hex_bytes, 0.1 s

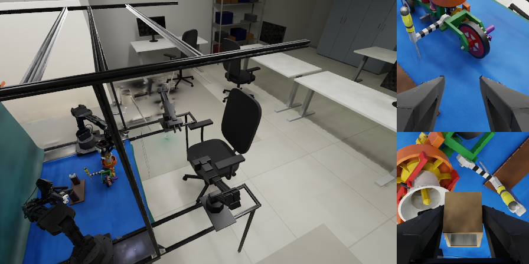R -627 947 925, -32 93 -16, -41 -29 -87, 31. L -737 951 648, 31 45 84, 94 0 -34, 31. Camera 1182, 0 63 77, 100 0 0

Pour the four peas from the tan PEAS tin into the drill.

8017FC7FB800800800FFF80080080080080080083D
